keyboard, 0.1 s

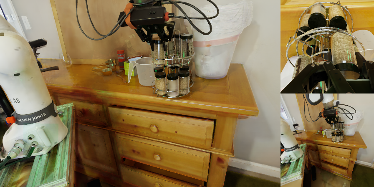R 57 129 614, 19 90 39, -90 0 43, 43. Camera 341, -4 45 89, 100 10 0

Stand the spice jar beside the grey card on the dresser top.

> x40
